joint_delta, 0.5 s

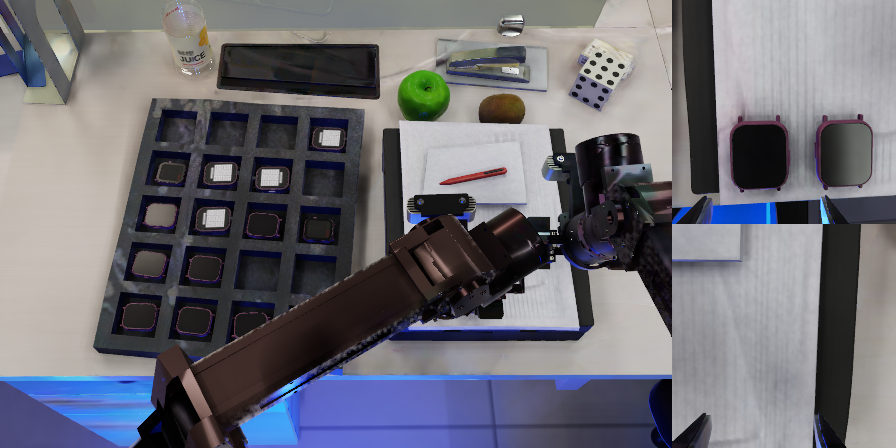R joints 4 91 73 -52 -2 5, 356 -270 124, 29 5 -95, 1 -100 -5, 49. L joints -60 137 139 -78 -16 -57, 296 -117 137, 33 -6 -94, -3 -100 5, 49. Camera 1 0 914, 45 0 -90, 0 -100 -1

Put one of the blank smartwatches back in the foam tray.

R500500500500500500499 L517568530498499506499
